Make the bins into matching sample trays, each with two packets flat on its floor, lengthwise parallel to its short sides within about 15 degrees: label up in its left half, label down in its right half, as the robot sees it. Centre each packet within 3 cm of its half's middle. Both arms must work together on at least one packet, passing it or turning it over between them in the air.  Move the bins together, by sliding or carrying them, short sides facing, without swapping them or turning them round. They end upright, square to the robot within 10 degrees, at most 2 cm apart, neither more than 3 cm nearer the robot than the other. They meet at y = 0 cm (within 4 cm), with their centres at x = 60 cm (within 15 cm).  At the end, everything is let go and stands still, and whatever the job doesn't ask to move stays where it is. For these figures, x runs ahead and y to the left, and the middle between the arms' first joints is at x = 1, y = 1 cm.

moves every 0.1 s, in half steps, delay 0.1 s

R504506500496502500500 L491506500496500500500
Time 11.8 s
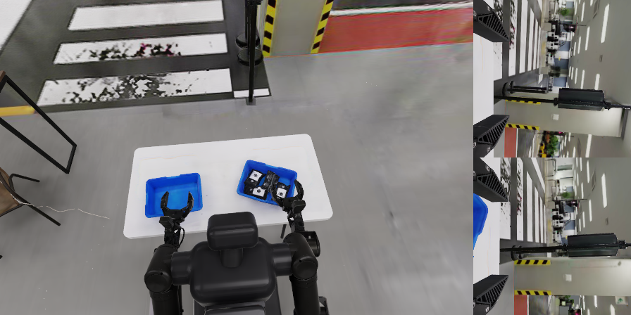C559 R554779390484502599599503516104e565773241 L426780379504493600600492495104e436775231

R506514501490502502500 L481514501489500499500
R517528502479506505500e550488504 L461526502479500498500e428486491
R524540502472508506500e566486508 L444536502470500497500e402482493
R524550502464506504500 L429548501462500500500
R532556504460508506500 L420552501456500497500
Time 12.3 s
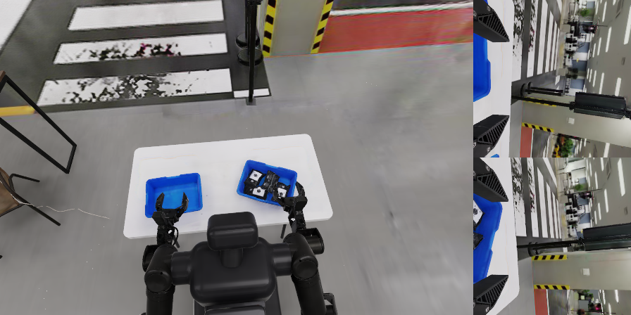C559 R558787390489519597599509510104e572772243 L418788379504512599599488497104e423773231

R536550505460510506500e544514549 L412550503456500497500e405492533
R539550507460512506500e546518563 L409546506457498500500e401494549
R536550508460510503500 L410552504455498499500
R539550512460512506500 L409552506455498499500
R541548513460512506500 L404552505455498499500
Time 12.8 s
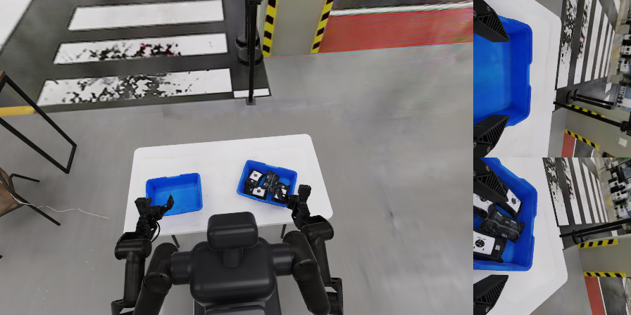C559 R566804389495555583598517495104e579777257 L398804378506552585599483503104e402772242

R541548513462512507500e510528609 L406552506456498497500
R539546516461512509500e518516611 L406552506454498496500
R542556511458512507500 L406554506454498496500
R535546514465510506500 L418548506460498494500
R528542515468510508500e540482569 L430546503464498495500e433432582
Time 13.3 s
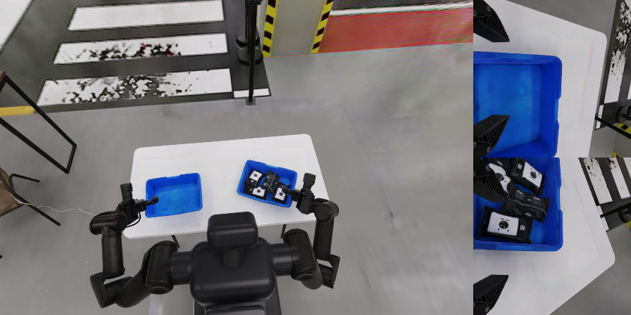C559 R575819390498582557596517478104e580783282 L376818378508581558598483510104e383767267

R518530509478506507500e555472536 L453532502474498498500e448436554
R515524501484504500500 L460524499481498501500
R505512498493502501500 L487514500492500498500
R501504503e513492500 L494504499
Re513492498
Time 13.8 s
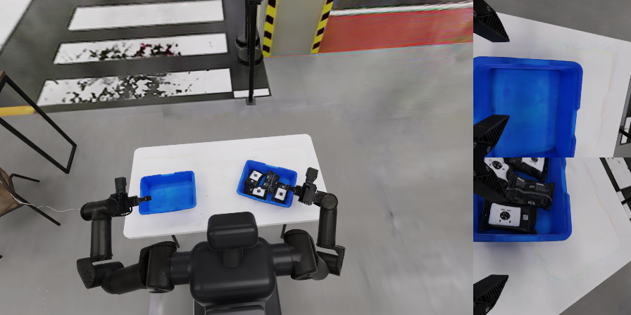C559 R579825391497589545594518471104e587780291 L367824379510589544598482514104e374757279

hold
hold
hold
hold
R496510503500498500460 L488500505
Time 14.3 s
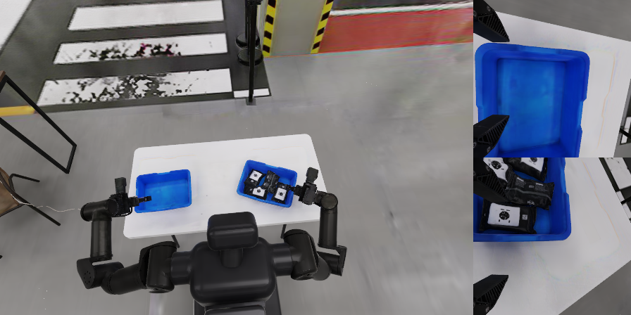C559 R579825391497589545594517471104e588779290 L367825378510589544597482514104e374756279

R494518503500498500460 L479500509
R491536509498500499460e514492496 L455502517
R487550516500500500460e514492499 L438504523e474450532
R492556514498498499476 L436514527499500502460e479456539
R494552515497500501486 L445526527497500501460
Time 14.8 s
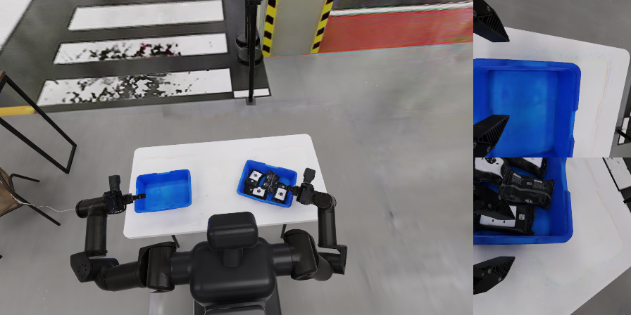C559 R577832394497589545594517472055e589778290 L357825383510589544598482513102e371751283

R498534517498500499495 L476544528498500499460
R498522512 L491550529500498500461
R496510507 L509556525498500499477
L510550524498500499487
L508532520
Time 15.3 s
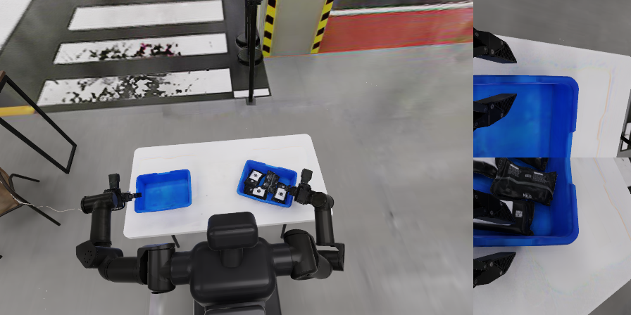C559 R577839397497590544595517472046e589778292 L352836389510590543598483513048e372751292

L506524510
R502500501500502500460 L502510505500500500460
R502500501500502500460 L504506502500500500460
R500500500502500501464e508496498 L504502502500500500464
R498500499501500503483e508496498 L504502502500500500483
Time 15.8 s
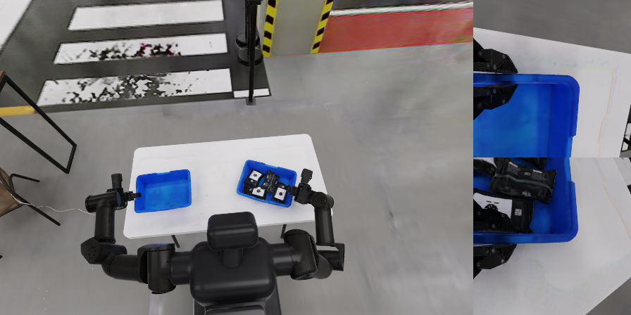C559 R577839397498589545594517472016e589778293 L353839391510589544598483513016e374753296

R502500496500500500486 L502502501500500500486
R501500498498500499486 L503502499500500500486
R501502498498500499486 L502502501500500500486
R500502500500498500490 L507502499
R497502501 L512502499
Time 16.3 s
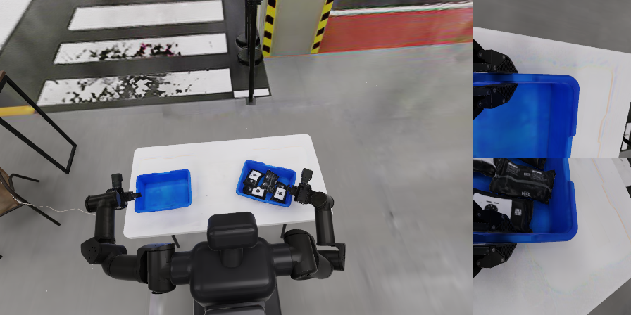C559 R577839397497589545594517472015e589778293 L353839392510589544598483513015e374753295

R494502503500494500490 L524502497
R488502505500492500490 L536502496
R485500508498488499490 L552502496498504499490
R481500510498484499490 L562502494
R477500513500482500490 L574502494
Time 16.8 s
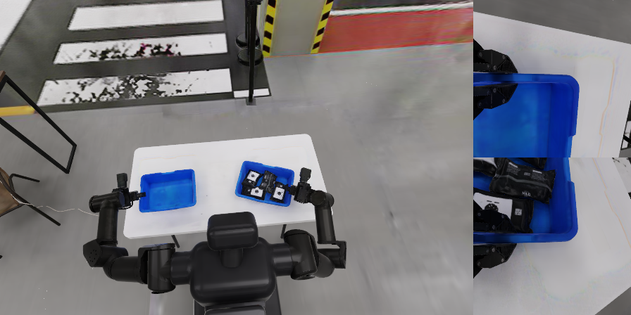C559 R575839398494589545596517478015e591777295 L361839392510589544598483513015e376756293

R476500515500482500490 L579504492500504500490
R476500515500482500490 L581502493
R476500515500482500490 L580502491498504499490
R477500513498482499490e522476527 L579502492
R477500513498482499490e522474530 L576502493499504497490
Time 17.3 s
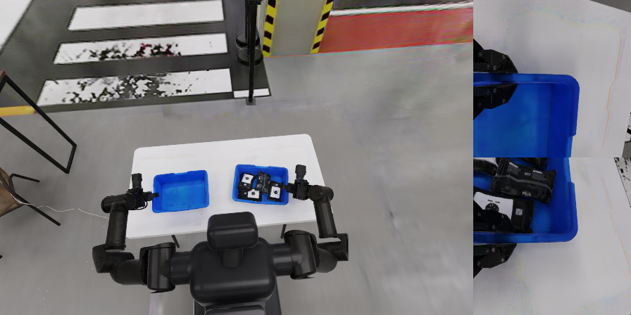C559 R569839402487589543598518492015e593774300 L380839391510589544598483511016e380763290

R477500513500482500490 L571502495
R476500512501484498490 L568502496
R475500509501488498490 L561502496500504500490
R474500506500488500490 L555502495e510510498
R478500504498492499490 L540502494e501502498
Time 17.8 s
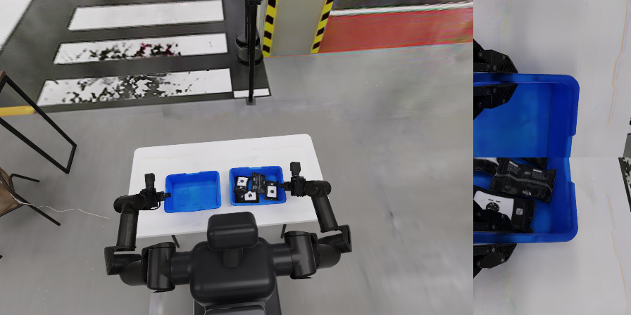C559 R563839405482589542598517505015e596770306 L397839391512589544598482509015e386770289

R483498502498494499490 L530504495
R486500501e508490506 L515502497
R488502498e510490503 L515504497
R496500498 L507502495
L503502495e491492500
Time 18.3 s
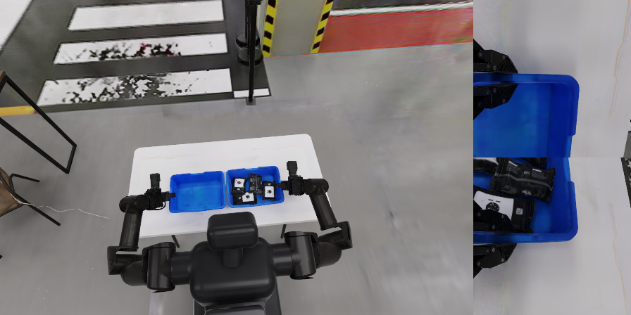C559 R560839405481589540598517508015e597769308 L402839391512589544598482509015e387771289

L500502496e491492500
L498504495
L497504496
L497504496
L497504496
L497502496
L497502496
L499502497
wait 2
R500500500500500500526 L499502497499500502526
R500500500500500500526 L499502497499500502526
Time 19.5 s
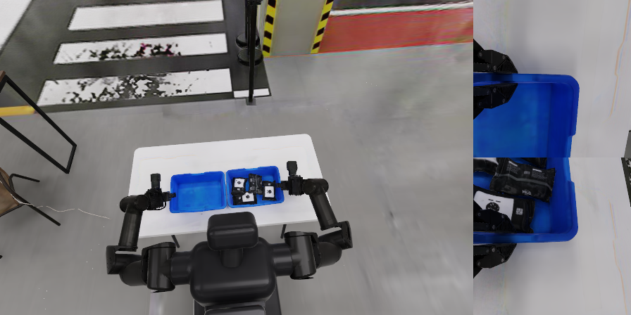C559 R560839405481590540598517509016e597769308 L403839391512589543598482508016e386770289

R499500502502500501523 L502500501500500500522
R500498504502500501509 L502492508502498496509
L503494506
L502494505
L503496504
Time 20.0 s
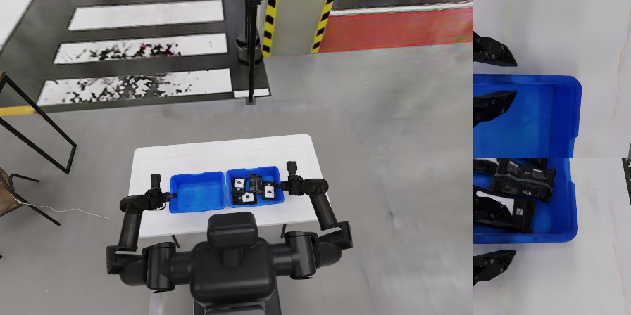C559 R560839405481589540598517509039e597769308 L402840390512590543598483509039e386770289

L501498503
R503490495 L499488497
R505480491 L498478490
R503462486 L493454476
R500450482 L488436467
R478454495502496496540 L482426466e455460469
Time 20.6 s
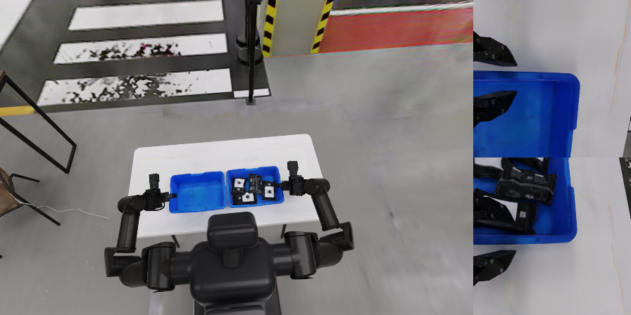C559 R560834403481590540598517509039e597768308 L403833387513589543598481509040e385769287

R460466508502494492540e498492526 L484428462e446446465
R421486528503490490540e476498549 L483452468
R409504540504488488534 L493472478
R394512545503486490522 L495488488
R393510547504486488513 L496496495e480474494
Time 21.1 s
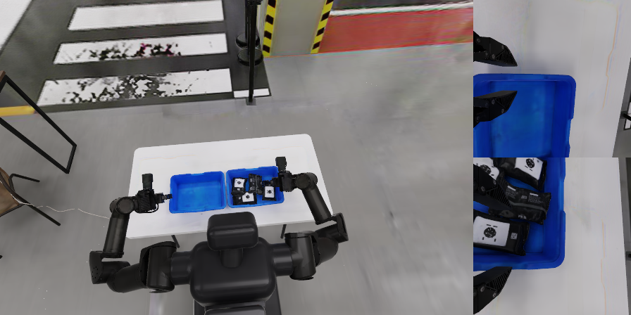C559 R546830408486590541598509515091e592768316 L400820381513589543598482509040e378762281

R404508544504488488505 Le480472496
R411508539504490493500 L497502496
R440506527503494495500e465490540 L502504496
R458502516502494496500e480488528
R485502508
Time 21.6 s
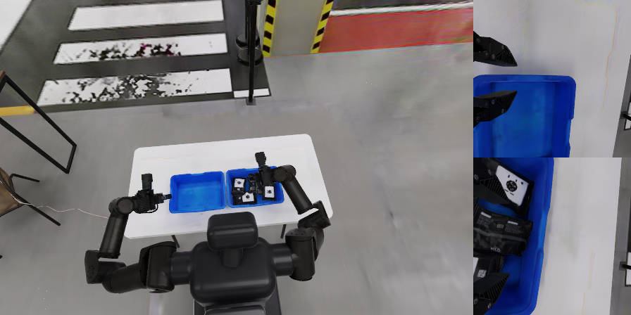C559 R527832417489590543597501523100e578770328 L400820380513589543598482509040e375758280

R492500502
R496500500
hold
hold
hold
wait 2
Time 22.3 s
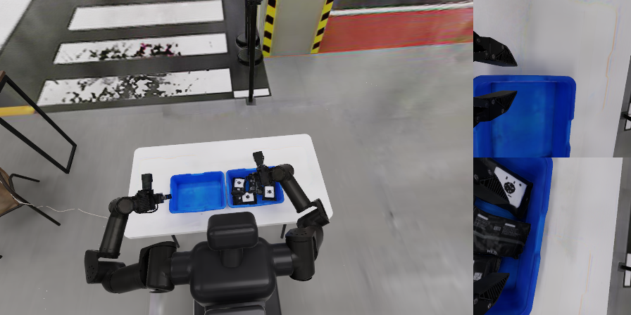C559 R525832418490590543597500524100e577769330 L400820380512589543598482509040e375758280

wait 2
R500516504
R498534508500502500500
R497550510
R495556509497502501500
R498556504
R499552502
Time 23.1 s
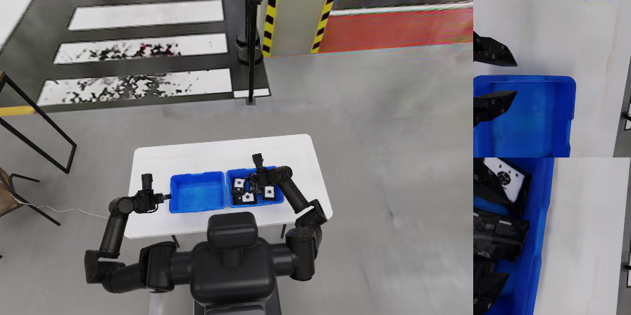C559 R525842420490590542597500523100e575769330 L400820380512589543598482509040e375758280

R500534500
R499526497
R498522499
R499524497
R499522497
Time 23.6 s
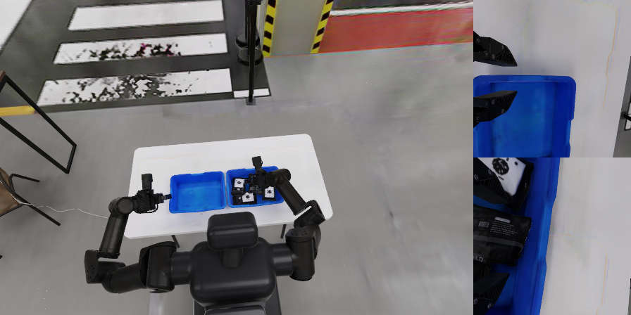C559 R525850420490590542597500523100e574770330 L400820380512589543598482509040e375758280

R498518499
R498512499
R500498496500500500486
R499486493502500501486
R502484492502500501474
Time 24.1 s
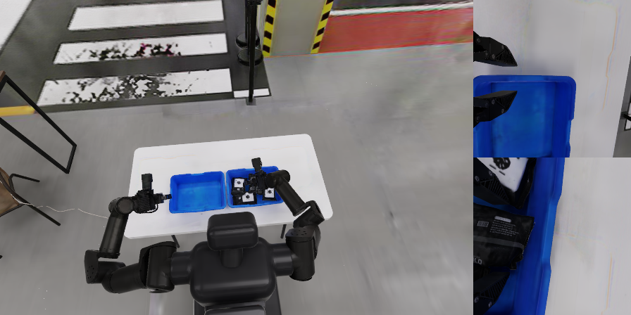C559 R524852419490590542597500523095e573771330 L400820380512589543598482509040e375758280

R506488492500502500480
R505494496500502500460
R504500497500500500460
R503502499500500500460
R503502499500500500460
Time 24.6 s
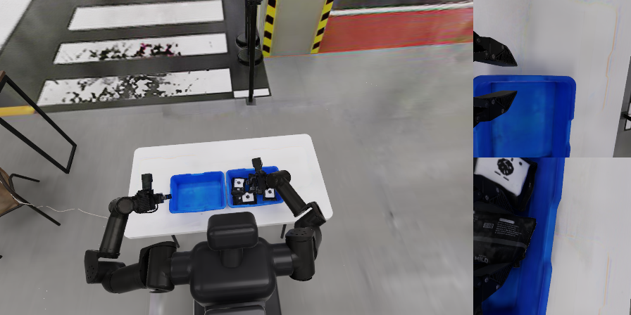C559 R525850418490590543597500523074e575771329 L400820380512589543598482509040e375758280

R503502499500500500460
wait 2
R504494497
R502488496
R496464495
R491444495501498503490
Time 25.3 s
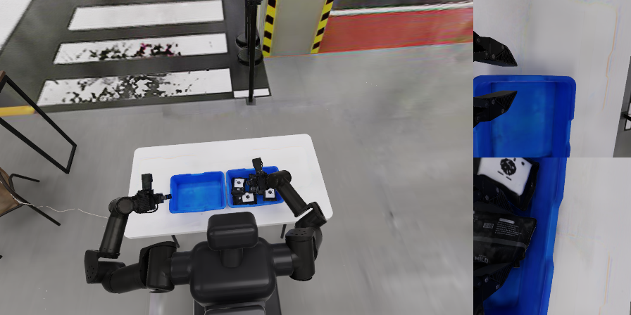C559 R525849417491590542597499523074e575771328 L400820380512589543598482509040e375758280

R479420493503496504490
R473408488
R442412485503496504490
R420424484503494504490
R396448483503494504490
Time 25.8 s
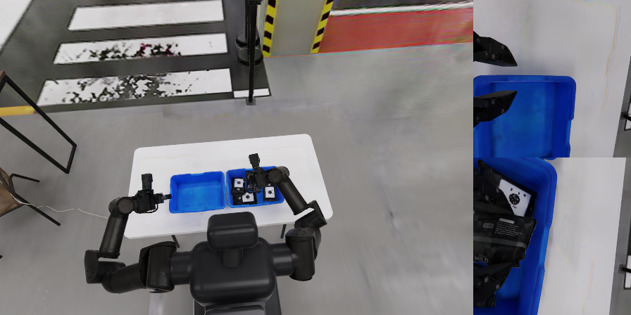C559 R518831413490590542597499525074e573771329 L400820380512589543598482509040e375758280

R383464485503496504490
R373480482502494505490
R371486483502494505490e436496522
R374490485e437488525
R373490482502494501490
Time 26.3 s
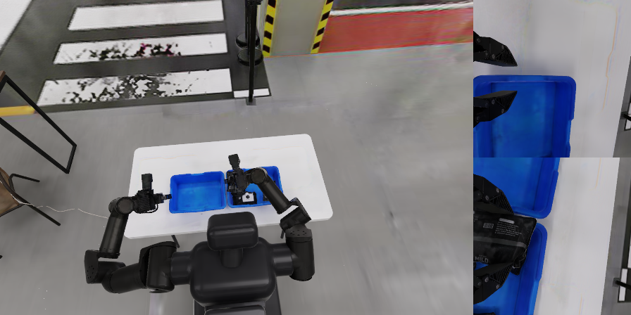C559 R490825409486589543596501528073e557773332 L400820380512589543598482509040e375758280

R373490482502494501490
R375492483502494501490
R392506485e440474523
R407520487e462464532
R444548495
